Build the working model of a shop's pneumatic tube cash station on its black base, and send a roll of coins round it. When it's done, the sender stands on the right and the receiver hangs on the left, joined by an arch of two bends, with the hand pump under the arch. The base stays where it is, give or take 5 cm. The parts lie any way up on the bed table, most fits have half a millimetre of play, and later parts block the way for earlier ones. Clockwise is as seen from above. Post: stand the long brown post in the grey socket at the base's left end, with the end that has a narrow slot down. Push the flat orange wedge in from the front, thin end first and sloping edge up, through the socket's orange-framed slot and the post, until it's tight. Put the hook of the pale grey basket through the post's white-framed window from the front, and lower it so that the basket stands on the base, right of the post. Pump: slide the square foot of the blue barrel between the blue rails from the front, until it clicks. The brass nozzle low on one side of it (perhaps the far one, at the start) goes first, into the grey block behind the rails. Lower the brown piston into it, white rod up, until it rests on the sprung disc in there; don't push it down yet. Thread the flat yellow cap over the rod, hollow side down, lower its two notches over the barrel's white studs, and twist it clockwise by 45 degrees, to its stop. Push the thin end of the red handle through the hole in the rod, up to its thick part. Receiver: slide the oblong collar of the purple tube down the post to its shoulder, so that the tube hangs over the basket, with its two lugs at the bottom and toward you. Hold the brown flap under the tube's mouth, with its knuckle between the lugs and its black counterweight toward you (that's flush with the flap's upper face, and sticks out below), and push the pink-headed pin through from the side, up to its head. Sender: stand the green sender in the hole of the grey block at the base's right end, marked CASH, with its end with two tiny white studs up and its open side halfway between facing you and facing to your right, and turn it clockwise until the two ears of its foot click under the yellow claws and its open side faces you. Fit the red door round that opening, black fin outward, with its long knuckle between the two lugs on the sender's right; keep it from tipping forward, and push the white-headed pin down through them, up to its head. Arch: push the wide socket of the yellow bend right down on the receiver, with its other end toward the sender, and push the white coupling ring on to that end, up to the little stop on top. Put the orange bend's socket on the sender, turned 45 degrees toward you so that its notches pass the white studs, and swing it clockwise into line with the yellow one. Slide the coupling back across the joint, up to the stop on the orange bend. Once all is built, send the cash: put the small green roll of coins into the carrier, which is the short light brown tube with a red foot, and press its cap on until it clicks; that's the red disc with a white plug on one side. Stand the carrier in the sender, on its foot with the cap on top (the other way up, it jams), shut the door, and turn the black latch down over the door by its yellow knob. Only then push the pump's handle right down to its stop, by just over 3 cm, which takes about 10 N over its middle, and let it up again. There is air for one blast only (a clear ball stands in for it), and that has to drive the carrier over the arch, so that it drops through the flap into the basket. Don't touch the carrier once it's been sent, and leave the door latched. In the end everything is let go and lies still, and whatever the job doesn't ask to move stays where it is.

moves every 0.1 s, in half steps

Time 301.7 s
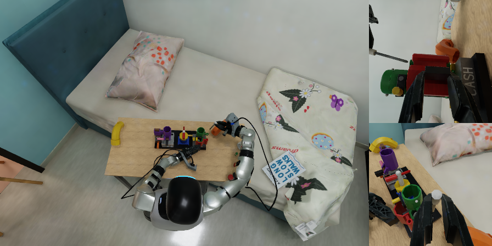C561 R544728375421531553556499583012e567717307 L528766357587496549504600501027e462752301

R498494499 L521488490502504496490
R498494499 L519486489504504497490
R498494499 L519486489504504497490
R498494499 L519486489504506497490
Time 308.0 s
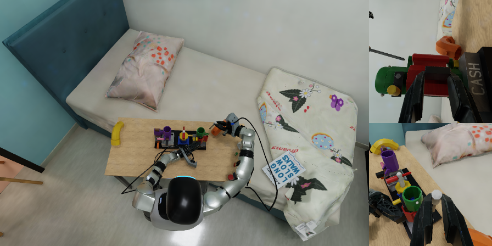C561 R544727375421530553555498583012e567717307 L528766362587496549504600501027e464749306

L521490513504504497490
L519490503502506496490
L518492496502506496490
L519490489504506497490
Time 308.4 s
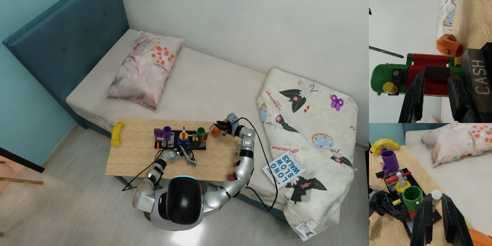C561 R544727375421530553555498583012e567717307 L528766365587496549504600501027e465747309

L518490491504504497490
L521488490503506499490
L521490490503506499490
L521488490504506497490
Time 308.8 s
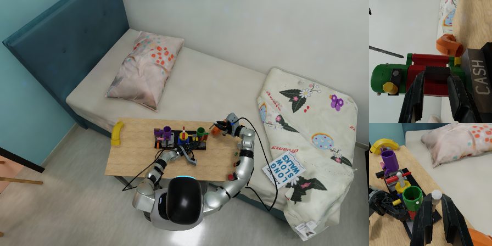C561 R544727375421530553555498583012e567717307 L528766365587496549504600501027e465746309

L521488490504504497490
L519490489504506497490
L521488490503506499490
L521490490503506499490
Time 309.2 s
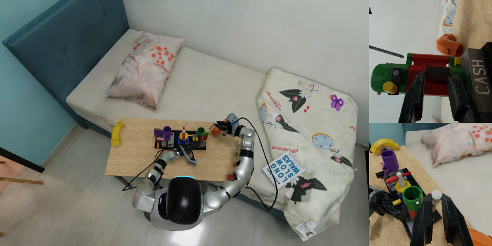C561 R544727375421530553555498583012e567717307 L528766365587496549505600501027e465746309

L521488490504506497490
L521488490504506497490
L521490490504506497490
L521488490503506499490
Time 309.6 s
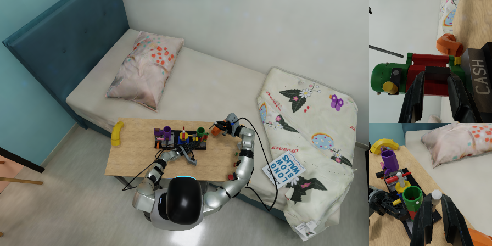C561 R544727375421530553555498583012e567717307 L528766365587496549505600500027e465746309

L519488489504506500490
R489486495496494491490 L521488488504506500490
R478472491490488484490 L519490489504504497490
R470490489483482471490 L518490491504504497490
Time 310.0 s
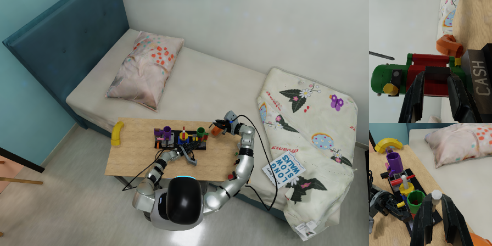C561 R541723374419535548550497586012e565714308 L529766364587496549504600500027e465746309

R468518488478480469490 L519490489504506497490
R479536489482486473490 L519490489504506497490
R490540493487492480490 L521490490503506499490
R496528496493496487490 L521488490503506499490
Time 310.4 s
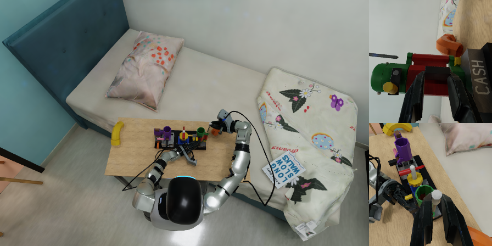C561 R537727372421549538542498591012e561711312 L528766365587496549505600500027e465746309

R498516499495498493490 L521488490503506499490
R498508499 L521488490505506498490
R500506500 L521488490504506497490
R502504501 L521490490504506497490
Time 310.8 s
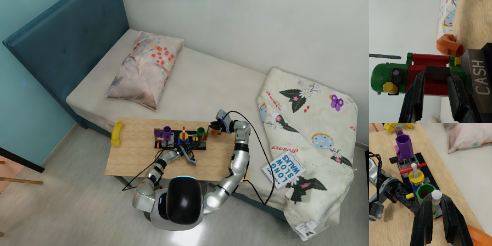C561 R536728372421550536541499591012e561711312 L528766365587496549505600500027e465746309

R502504501 L521488490504506500490
R502504501 L521488490504506500490
L521488488504506500490
L519490489504504497490
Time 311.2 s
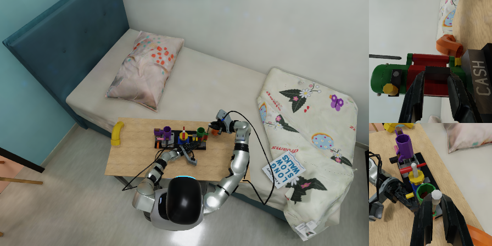C561 R536728372421550536541499591012e561711312 L529766364587496549504600500027e465746309

L519490489504504497490
L519490489504506497490
L519490489504506497490
L519490489504506497490
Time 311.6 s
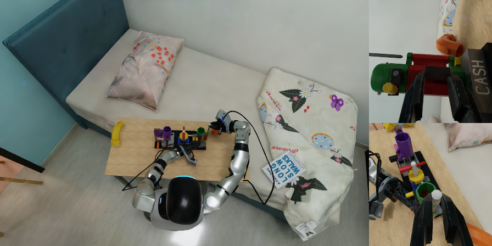C561 R537728372422551536541499591012e561711312 L528766365587496549505600500027e465746309

L521488490503506499490
L521488490503506499490
L521488490503506499490
R500500500499500502490 L519488489504506497490
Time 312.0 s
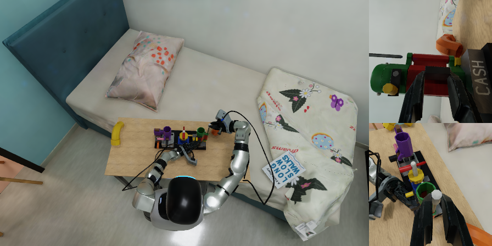C561 R537728372422551536541499591012e561711312 L529766365587496549504600500027e465746309

R500502500 L519488489504506497490
R500506500 L519488489505506498490
R500508500 L519490489504506497490
R501510498 L519490489504506497490
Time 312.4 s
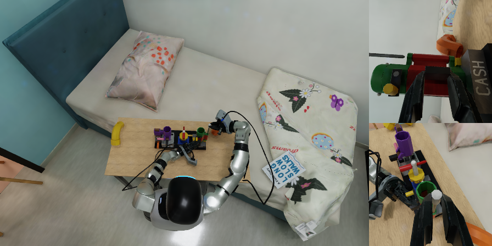C561 R537729372422552535541500591012e561712312 L528766364587496549505600500027e465746309

R500508500 L518490491503506499490
R498506499 L521488490504506500490
R500504500 L521488490504506500490
R498504499 L521488490505506498490
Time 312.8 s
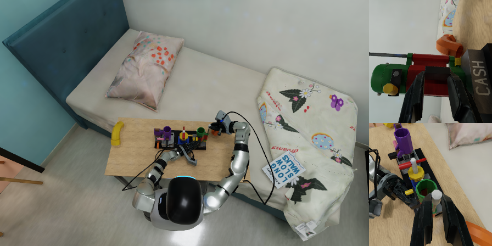C561 R537731372422552535541500591012e561712312 L529766364587496549505600500027e465746309

R500506500 L521490490504506497490
R500506500 L518490491504504497490
R500506500 L521490490504506500490
R503508499 L521488490504506500490
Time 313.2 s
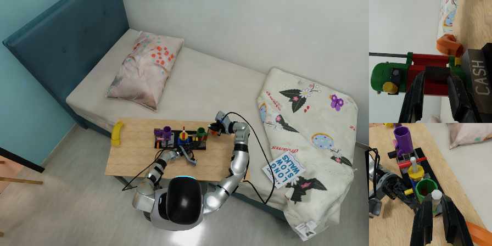C561 R537732372422552535541500591012e561713312 L528766365587496549505600500027e465746309

R503506499 L521488490503506499490
L521488490504506497490
L519488489504504497490
L519490489504504497490
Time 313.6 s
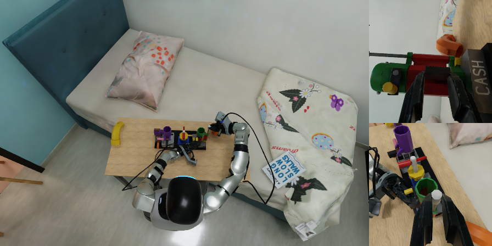C561 R537733372422552535541500591012e562714312 L529766364587496549505600500027e465746309

L521488490505506498490
L520488492503506499490
L521490490503506499490
L521488490503506499490
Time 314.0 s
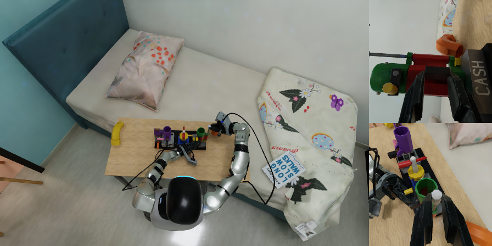C561 R537733372422551535541500591012e562714312 L529766365587496549505600500027e465746309

L519488489504506497490
L519488489504506497490
L519488489504506497490
L519490489505506498490
L519490489504506497490
L519490489504506497490
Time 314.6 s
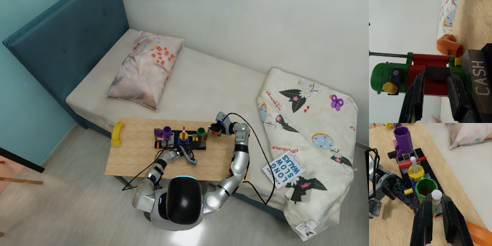C561 R537733372421551535541500591012e562714312 L528766364587495549505600500027e465746309

L521488490504506500490
R500504500 L521488490504506500490
R500510500 L521488490504506500490
R500514500 L518488491504504497490
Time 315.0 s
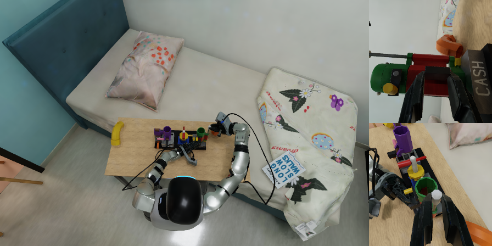C561 R537734372421551535541500591012e562714312 L529766364587496549505600500027e465746309

R500514500 L518490491504504497490
R500514500 L518488491504504497490
R500514500 L518490491504506497490
R500510500 L518488491504506497490
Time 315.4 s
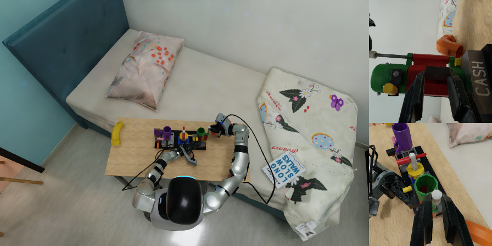C561 R537736372421551535541500591012e563716311 L529766364587496549505600500027e465746309

R500504500 L518490491503506499490
L518488491504504500490
L518488491505504498490
L518488491504504497490
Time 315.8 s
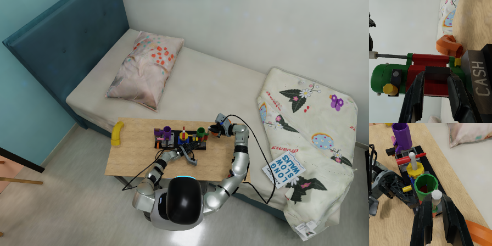C561 R537736372421551535541500591012e563716311 L529766364587496549504600500027e465746309

L518490491504506497490
L518490491504506497490
L518490491504504497490
L518490491
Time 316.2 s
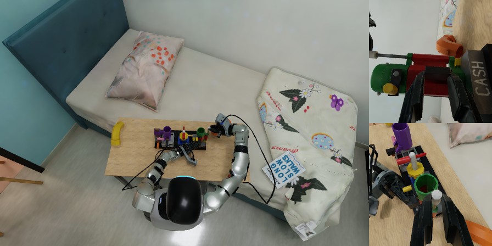C561 R537736372421551535541500591012e563716311 L529766364587496548505600500027e465746309

L518488491503504499490
L518488491503506499490
L519488489504506497490
L518490491504504497490
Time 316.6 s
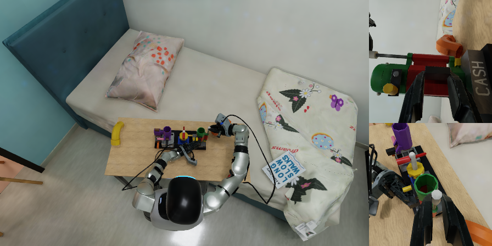C561 R537736372421551535541500591012e563716311 L529766364587496549504600500027e465746309

L518490491504504497490
L518490491504504497490
R499510502 L518490491504506497490
R499520502 L518490491504506497490
R499526502 L518490491503506499490
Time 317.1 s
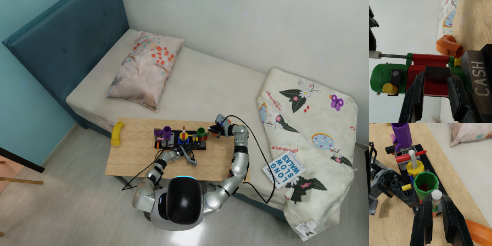C561 R537739372421551535541500591012e563717311 L529766364587496548505600500027e465746309

R500526500 L518488491504504500490
R500526500 L518488491505504498490
R500526500 L518488491504504497490
R500526500 L518488491504506497490
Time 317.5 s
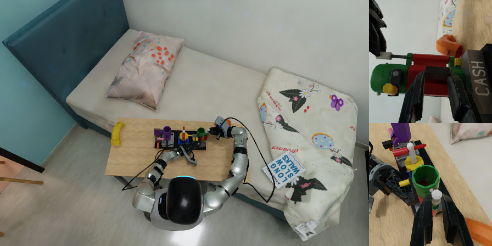C561 R537743372421551535541500591012e563719311 L529766364587496549504600500027e465747309

R500526500 L518488491504506497490
R499528502 L518488491504504497490
R499532502 L518488491504504497490
R500532500496502498490 L518488491504504497490
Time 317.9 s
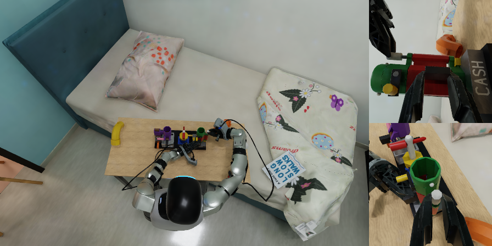C561 R537748372421551535541500591012e563722311 L529766364587496549504600500027e465747309

R501528498 L518488491504506497490
R502526496495502497490 L518488491504506497490
R504526496494502495490 L518488491504506497490
R506524496494502495490 L521488490504506497490
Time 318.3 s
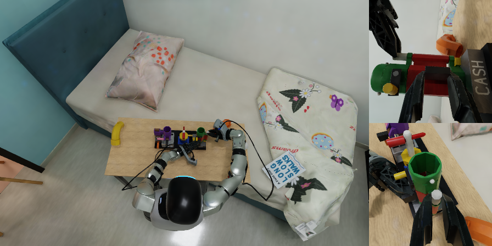C561 R537750372422551536541500591012e563723311 L529766364587496549505600500027e465746309

R506522496493500496490 L521488490504506497490
R504520496495500497490 L521488490503506499490
R504520496493502496490 L518488491503504499490
R504520496493502496490 L521488490504506497490
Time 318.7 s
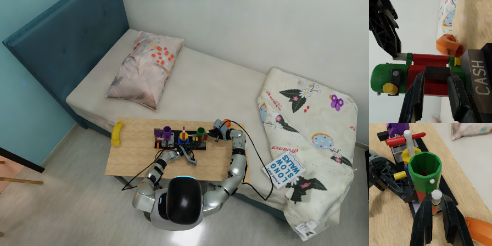C561 R537750372421551535541499591012e563723311 L529766365587496549504600500027e465746309

R504520496493502496490 L521488490504506497490
R504520496493502496490 L519490489504506497490
R504520496493502496490 L519490489505504498490
R504520496493502496490 L521490490505504498490
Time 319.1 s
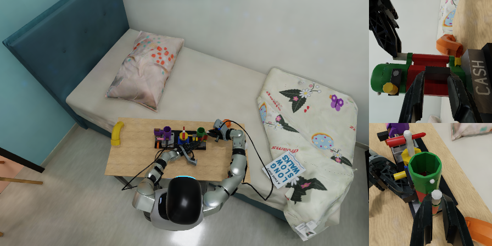C561 R537750372421551535541499591012e563723311 L529766365587496549505600500027e465746309

R504520496493502496490 L521488490504506497490
R504520496493502496490 L519490489503506499490
R504520496493502496490 L519490489503506499490
R504520496493502496490 L521488490504506497490
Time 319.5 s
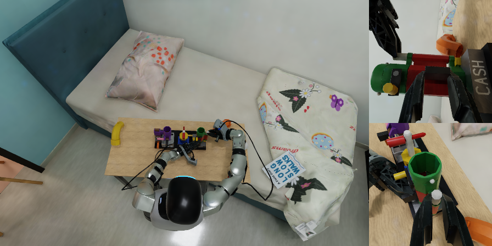C561 R537750372421551535541499591012e563723311 L529766365587496549504600501027e465746309

R504518496493502496490 L521488490504506497490
R504518496495502497490 L519490489504506497490
R504518496495502497490 L519490489504504497490
R504518496495502497490 L521488490504504497490
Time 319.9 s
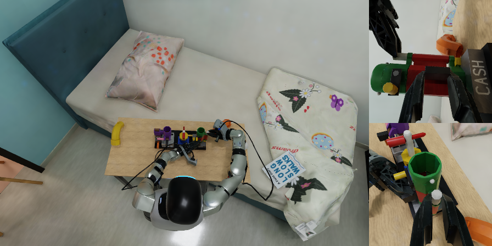C561 R537750372421551536541499591012e563723311 L529766365587496549505600500027e465746309

R504518496493502496490 L521488490503506499490
R504518496493502496490 L519490489503506499490
R504518496493502496490 L519488489504506497490
R503508499498500499490 L521488490504506497490
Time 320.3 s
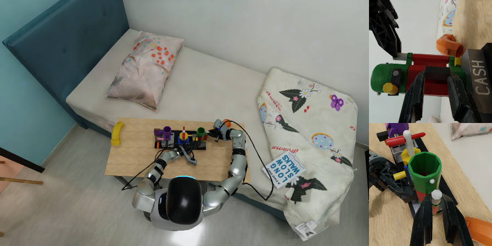C561 R537750372421551536541499591012e563723311 L529766365587496549505600500027e465746309

R500500500500500500490 L519488489
R500500500500500500518 L519490489503504499518
R500502500500500500518 L521488490503504499518
R500502500500500500513 L519488489503504499514
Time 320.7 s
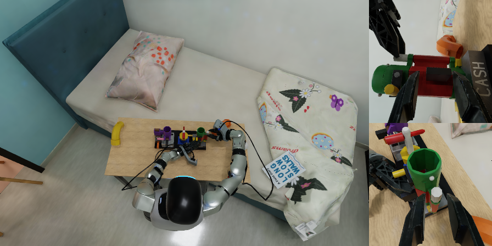C561 R537751372422552535542500591028e563723311 L529766364587496549504600500043e465747309

R500496500 L518490491
R497494501 L518490491502506496500
R497494501 L517492493
R499494502 L518492491
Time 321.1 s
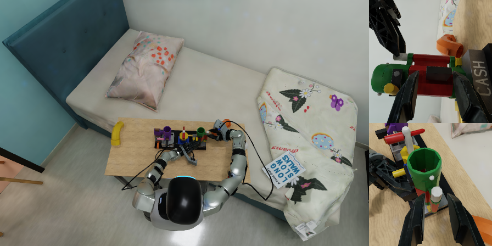C561 R537751372422552535542500591028e563723311 L529766365587496549505600500043e464747308

R521482490 L495492475
R539468479503500504500 L472490462503504499500
R539466466514510530531 L461468443508504497515
R527466460526518555531 L464442433512506495515
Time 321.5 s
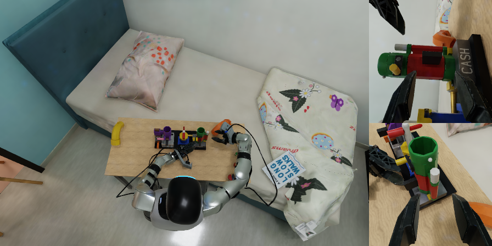C561 R546751367421546541548503588049e568724305 L520767359586498551503600499053e456751300

R525458454539530564518 L460408424521500488508
R529436461549540563500 L454384421528496485500
R535432466547538544500 L442366437535484479500
R530434475543532530500 L428360457537476476500
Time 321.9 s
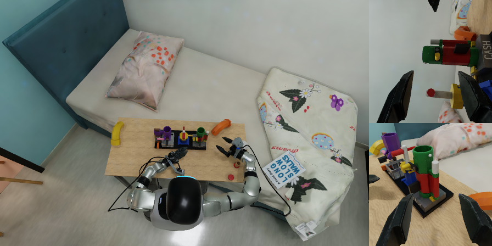C561 R552750358424515563564505576059e577728288 L509754348583488554508599511057e445754286

R519448489530518515500 L411376500530464470500
R508466497518508509500 L396390533524456465500
R503476504509502504500 L383408556514450462500
R501484503505502503500 L373424557508446462500e518510487
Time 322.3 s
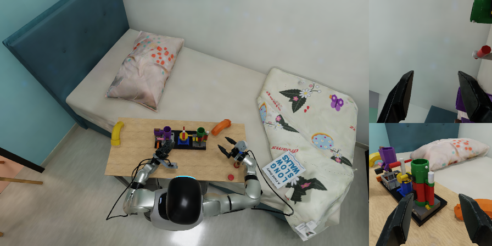C561 R554745357429503570570501571059e578727285 L488734354559464572520593530057e442753278

R501486503 L366438554503446459500e522512491
R502488501 L359448550500446460500
R504488502 L352460540495448460500
R504488502 L352468533492448458500
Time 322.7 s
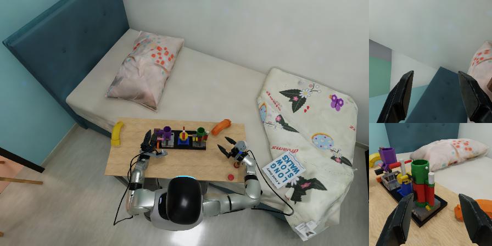C561 R554745357429503570570501571059e578727285 L462725363522456587529588537057e445754278

R504488502 L348478522489448454500
R504488502 L345486514487450454500
R502488501 L345500501482450451500
R502488501 L347512493478450449500
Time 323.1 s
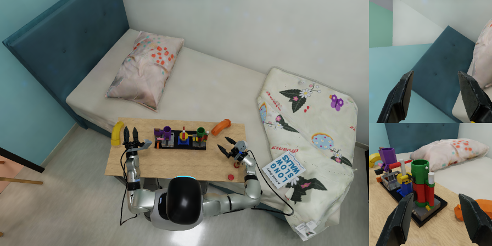C561 R554745357429503570570501571059e578727285 L433724365482464592540582540057e447755279

R504488502 L352528480474450445500
R504488502 L354542470471450441500
R504488500 L368566456463450435500
R502488501 L378586448456452431500
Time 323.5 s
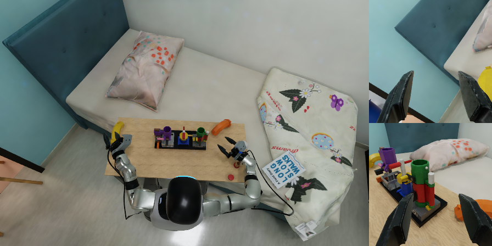C561 R554745357429503570570501571059e578727285 L407732360446495584556572540057e448755284

R504488502 L420614463446454433500
R504488502 L456632480439458438500
R504488500 L504636524443468458500
R502488501 L535628560449480477500
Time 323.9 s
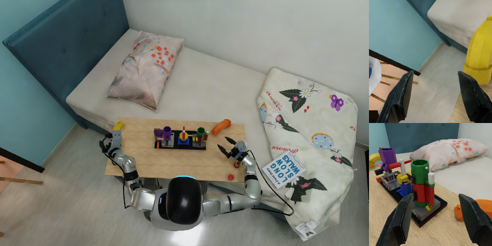C561 R554745357429503570570501571059e578727285 L400752359435540565571562534057e447752294

R504488502 L546602570462490492500
R504488502 L543582562471496499500
R504488500 L533554546483500503500
R502488501 L530536542490502502500
